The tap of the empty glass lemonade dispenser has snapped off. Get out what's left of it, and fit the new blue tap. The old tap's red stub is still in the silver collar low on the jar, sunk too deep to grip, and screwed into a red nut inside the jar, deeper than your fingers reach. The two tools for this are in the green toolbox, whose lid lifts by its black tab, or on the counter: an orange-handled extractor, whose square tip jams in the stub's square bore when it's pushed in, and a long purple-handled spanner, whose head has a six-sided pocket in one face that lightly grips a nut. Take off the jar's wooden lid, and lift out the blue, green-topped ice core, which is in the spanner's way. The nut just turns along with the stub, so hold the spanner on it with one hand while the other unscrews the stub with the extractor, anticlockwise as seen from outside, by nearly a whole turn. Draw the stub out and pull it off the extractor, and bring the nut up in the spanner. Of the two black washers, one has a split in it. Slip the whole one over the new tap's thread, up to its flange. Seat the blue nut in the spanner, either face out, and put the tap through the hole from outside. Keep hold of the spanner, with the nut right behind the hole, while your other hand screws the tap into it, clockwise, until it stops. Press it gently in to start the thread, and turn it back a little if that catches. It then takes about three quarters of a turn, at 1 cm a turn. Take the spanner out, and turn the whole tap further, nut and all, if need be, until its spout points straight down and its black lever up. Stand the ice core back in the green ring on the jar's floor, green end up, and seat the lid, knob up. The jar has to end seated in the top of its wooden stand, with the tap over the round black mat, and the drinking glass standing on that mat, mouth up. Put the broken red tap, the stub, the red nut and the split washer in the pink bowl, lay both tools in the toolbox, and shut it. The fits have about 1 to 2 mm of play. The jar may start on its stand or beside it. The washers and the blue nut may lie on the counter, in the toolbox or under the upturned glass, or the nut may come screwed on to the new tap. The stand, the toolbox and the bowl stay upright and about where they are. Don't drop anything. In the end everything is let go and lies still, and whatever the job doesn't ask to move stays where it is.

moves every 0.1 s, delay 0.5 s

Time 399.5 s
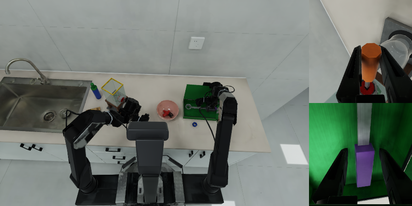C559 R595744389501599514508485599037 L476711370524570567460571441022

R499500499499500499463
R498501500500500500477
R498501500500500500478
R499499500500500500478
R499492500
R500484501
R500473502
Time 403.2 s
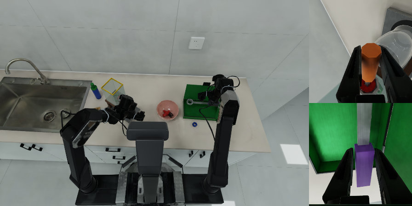C559 R594727389502599514508486599024 L470711374525570567460570441022

L496500502
L497500501
L498501501
L498501501
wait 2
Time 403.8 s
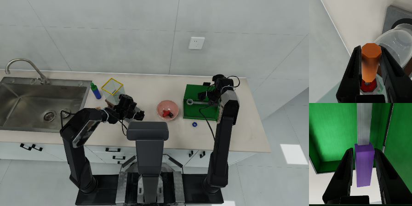C559 R594727389502599514508486599024 L470711374525570567460570441022

hold
R495497499502503501490 L499500500500499500519
R490493497503506502490 L499500500500499500519
R482486494506510503490 L497494493500500500516
R476482494509512504490 L503487482499502498500
R473480492509512505490 L501475477500500494500
R474480491509513506490 L501471474501499490500
R482487494506508505490 L502478480502500491500
R481487493506508506490 L504480484502500488500
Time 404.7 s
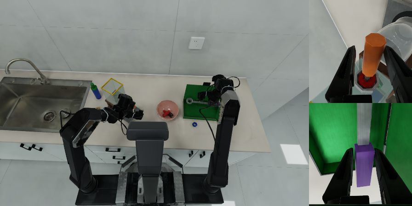C559 R593726388502599516516484597024 L467711376521570568461570440038

R477485494508513508490 L506480486502498483500
R472481491508513509490 L505475485504497481500
R472478492509512510490 L505473486504498481500
R473480492508512511490 L506475485503499481500
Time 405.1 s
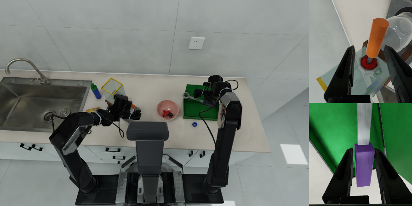C559 R583718386499596529536474590024 L465700369525566571469575442039

R473481492508512512490 L505475486503499480500
R473481492507512513490 L505474485503500480500
R473480492507511513490 L504474485503500480500
R473480492507510513490 L504474485503501480500
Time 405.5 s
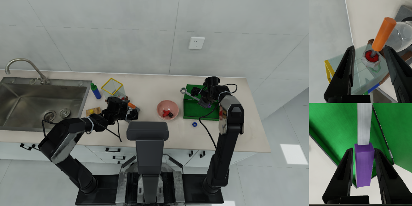C559 R575713384495592538554471579024 L465693366533557575488581443039

R474481492506510514490 L504474485503501480500
R474482492505510515490 L504474486503502481500
R474482493505510515490 L504473485503503481500
R474481493505509516490 L504473485502503480500
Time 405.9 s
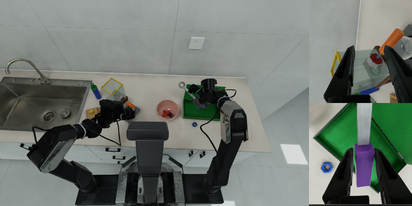C559 R565706382489587549573474563024 L465683362544543579513584447039

R474481492504509516490 L504473485502504480500
R475482492503508516490 L504473485502505480500
R475482493503507517490 L503473485502505481500
R476482493503507517490 L503473485502506481500
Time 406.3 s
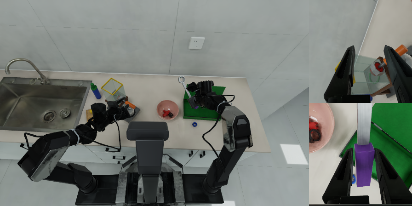C559 R555699379481579558587486548024 L465672358552527581535580451039

R475482493502507517490 L503472484503506481500
R474482492501506518490 L503472485503507481500
R475482493501506518490 L504472484502508481500
R476483493501505518490 L503472484502509482500
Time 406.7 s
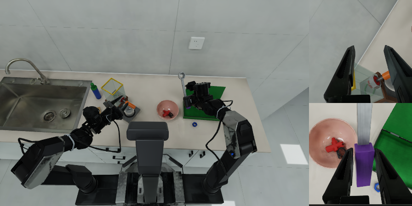C559 R544691377471570565594508533024 L465660353560507580556567451039

R476483493500505518490 L503471484503510482500
R476483492499504519490 L503471485503510483500
R476483493499504519490 L503472485502510483500
R477483493499504518490 L503484489501507490500
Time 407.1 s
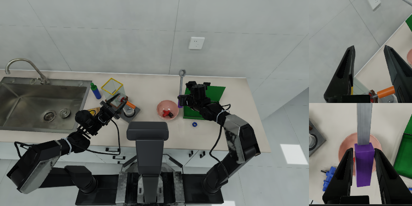C559 R536686374463562569593529524024 L465650350564490576568554450039

R476483492498503518490 L503494493501504497500
R476484492497502519490 L504501495500503500500
R477484493497502519490 L504501496500503500500
R477485493497501518490 L504501496500503500500
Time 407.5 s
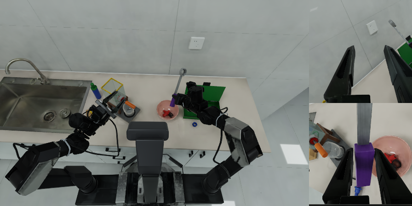C559 R526678372453550573582556515024 L465637345567470568574535443039

R477485493497501518490 L504500496500503500500
R477486493496501518490 L503501497
R477486493495500518490 L502500498
R477486493494499518490
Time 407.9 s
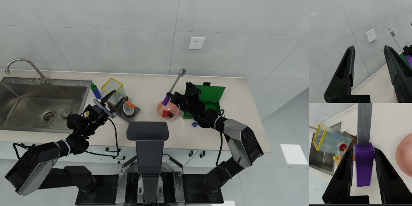C559 R518673370446541574567574509024 L465636344567467567575534443039

R476486494494499518490
R476485494494498518490
R477485493494498518490
R478484494494498518490
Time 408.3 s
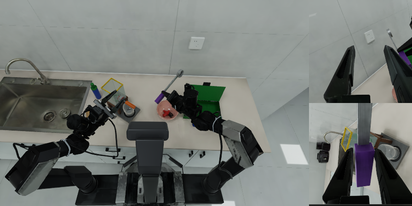C559 R510666367438529573545589503024 L465636343568467566573534441039

R477484494494497518490
R477484494494497518490
R477485494493497518490
R477485493493496518490
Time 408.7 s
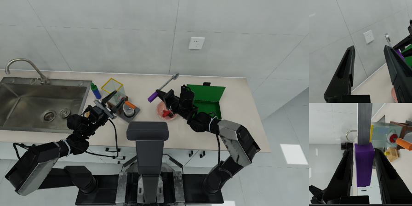C559 R502661365432519571521598493024 L465636343568467565573534441039

R478484494493495517490
R478485493493495517490
R478485494492495517490
R478485493492494517490
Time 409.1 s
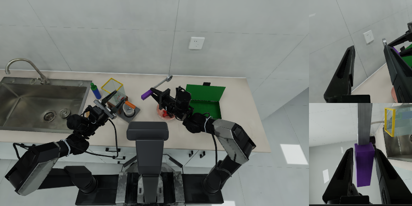C559 R495655363427508568495599484024 L465636343568467565573534441039

R478485494492494516490
R486490496496496510490
R487492496497496508490
R487492496495496510490
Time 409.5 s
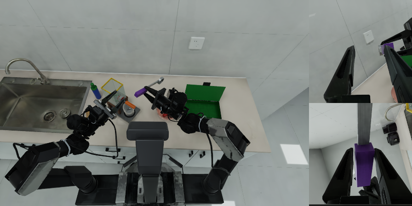C559 R486649360423495563470590470024 L465636343568467565573534441039

R486489495495496510490
R491493497498497506490
R492494497498498505490
R493495498497498505490
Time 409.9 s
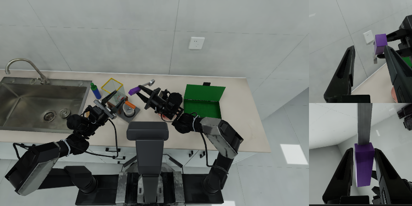C559 R480645359421488560458582461024 L465636343568467565573534441039

R492493497498497506490
R492493498498497506490
R492494497498497506490
R492494497498497505490
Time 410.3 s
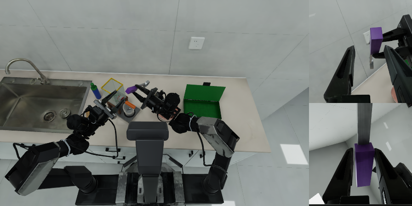C559 R477643358420483557452575454024 L465636343568467565573534441039

R494496498499498503490
R497497499
R498499499
R498499499
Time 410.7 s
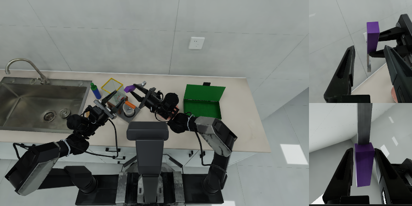C559 R475641357420480556448569450024 L465636343568467565573534441039

R499498499
R498498499
R499498499
hold
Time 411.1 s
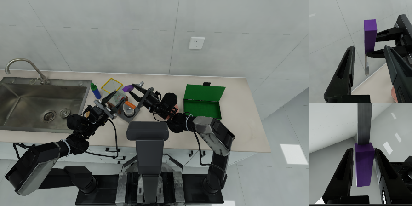C559 R473640357419478555447566448024 L465636343568467565573534441039

hold
hold
hold
L507498507500501499500
L513496513499501498500
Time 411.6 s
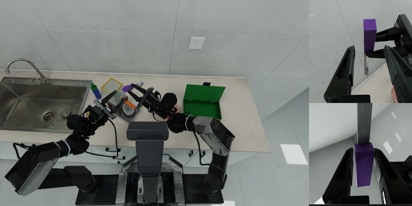C559 R473640357419478554447566448024 L465636343568467565573534441039

L512498512
L511499510
L510498509
L510498510500501499500
L509499509
L506500506
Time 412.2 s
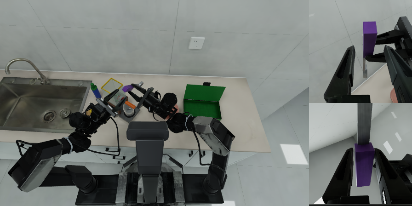C559 R473640357419478554447566448024 L469635346569467565573533439039

L505498505
L505497505
L506498506
L506499506
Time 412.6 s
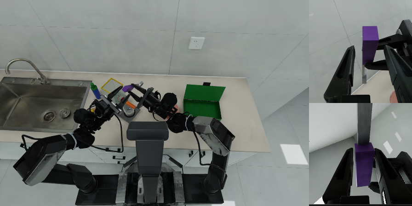C559 R473640357419478554447566448024 L471634348569466564573532439039

L505500505
L503501504500499501460
L501501502500499501460
L501502501500500501474
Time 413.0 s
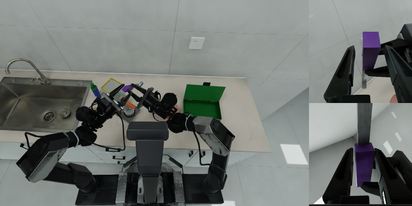C559 R473640357419478554447566448024 L473633349569465564573532439039

L501502501500500501483
L501502502500500501483
L501502502500500501483
L501502501
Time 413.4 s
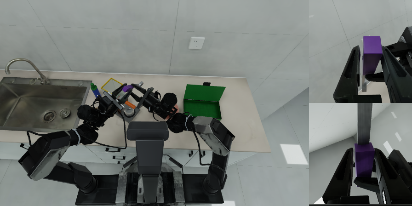C559 R473640357419478554447566448023 L474632351568465564573531439018

L501502501
L501502501
L501502500
L501502500
hold
R499501500500500500520
R499501499500500500520
R500501500500500500517
R500501501 L497494499
L497493498
R501502501 L497494498
R501500501 L498495499
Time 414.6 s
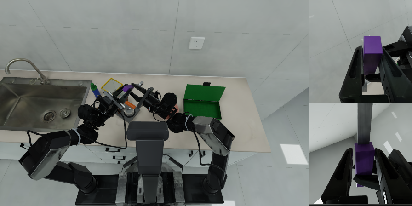C559 R473639357419477554446566448032 L475633351569466564572532439018

R507502498 L499498500
R512504495
R521506488 L494499506497499501490
R528507485 L489499512495498503490
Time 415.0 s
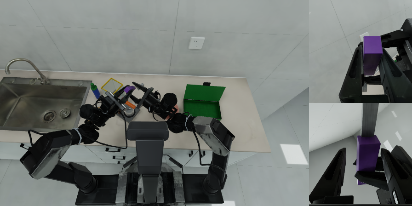C559 R472639356419477554446566448042 L476634351570467564572532438018

R522505489501501497506 L481499521491496506490
R514502495503502495506 L476499528488496507490
R507500499503502496500 L480497522491496505490
R508501500505502494500 L480498523491495504490
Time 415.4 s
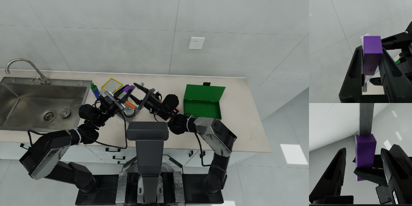C559 R476640354419477554446566448042 L475634352570468564572532438018

R510502500508503490500 L479501526488496505490
R510501501506502492500 L480501524490496505490
R510502501506502492500 L480500525489495504490
R509507502509503489500 L478503529485495504490
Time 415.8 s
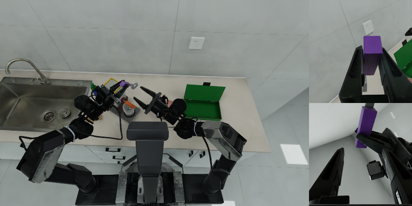C559 R482641350419478554448569450047 L468634361568482571572530438018

R508507501507502491500 L481501525489496503490
R506513502506501490500 L480500525489495502490
R505521505508502488500 L478503528485494501490
R504519505506502490500 L482500522489495501490
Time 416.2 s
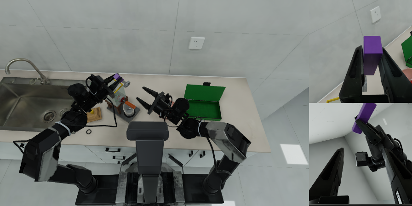C559 R484641351418482555454578458048 L462633367567495574573526437018

R500525506505501492500 L484501521490496501490
R497532508506501492500 L484503521489496500490
R496539510505501492500 L482500522490495499490
R494542511503500492500 L484503521490495499490
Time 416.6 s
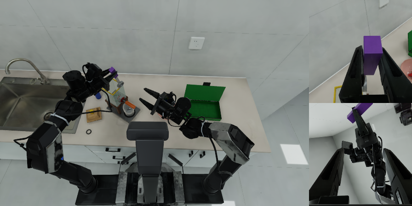C559 R486645351417488555466588468048 L455634377562511578576518437018

R493541512503501493500 L485504520490496499490
R492541513503501494500 L487504519491496499490
R491542512502500494500 L490514514494497499490
R491543512502500494500 L493523508496498500490
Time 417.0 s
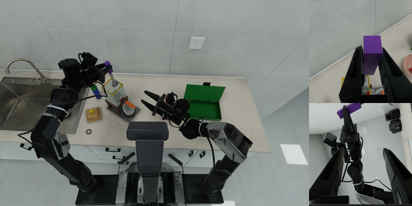C559 R487653353417491555475594477048 L448634385557523579579511440018

R491542512503501494500 L493530504495498500490
R491542512503501494500 L497530502496499499490
R491543512502500494500 L499530501
R492541512502500494500 L501531500
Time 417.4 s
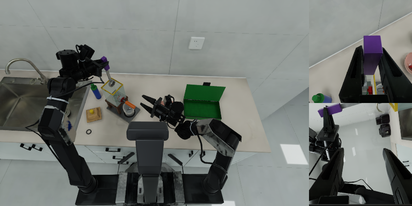C559 R483669358417495555483597483048 L443635392553531579582503443018

R492540512503500494500 L501530498
R491539512503500495500 L502528497
R491540512503501495500 L502527496
R492537512503501495500 L502524497
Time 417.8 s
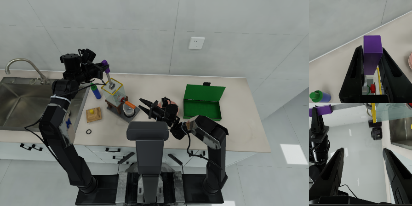C559 R480681361417498555489599487048 L442644394552534579583501444018

R494532510502500496500 L501521498
R496525509501500497500 L502517498
R497520507502500497500 L502514498
R497515506 L502510498
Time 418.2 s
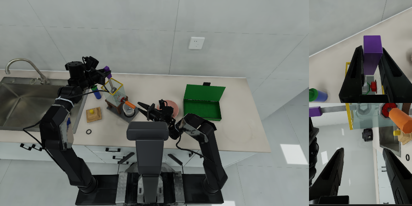C559 R477695365417502555496600492048 L442654394552534578583501445018

R498512505 L502509499
R499508504 L502506499
R500504503 L502506499
R500501502 L501508499
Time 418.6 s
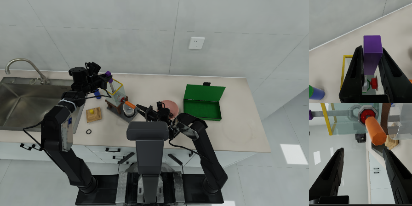C559 R474706368417504555502600494048 L442662393552535578584500445018

R501500502 L501510499
R501500502 L501510499
R501500502 L502509499
R501500502 L502507499
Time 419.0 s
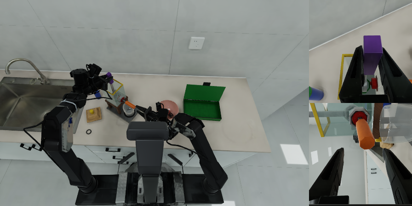C559 R473710369417505555503600495048 L442664393552534579583500445018

L501504500
L501503500
L501503500
L501503500
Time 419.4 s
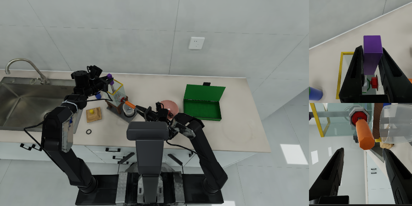C559 R473710369417505555503600495048 L442666393552534579584501445018

L501502500
L500502500
L500502500
hold
R500501500500500499493
R500501500500500499493
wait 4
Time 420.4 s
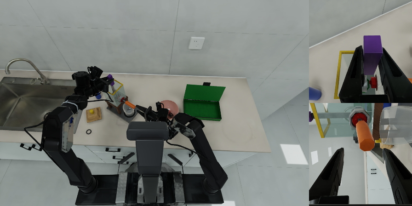C559 R474710370417505555503600496047 L443667393552534578583500445018

R493502502501501501500
R486505505
R481506507502501502500
R480504506503501503500
R485503503502500503500
R487502503501499502500
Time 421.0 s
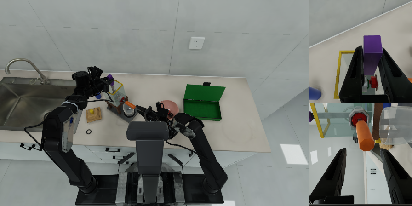C559 R473710370417504555503600496041 L443667393552535578583500445018

R488500504502499502500
R489499503502499503500
R490501501
R493502500
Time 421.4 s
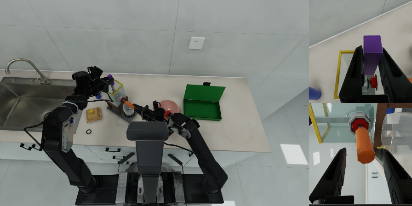C559 R468712374418500557500600499041 L443667393552535578584500445018

R493499500501500502500
R492500501502500502500
R490502501
R492501500501499502500
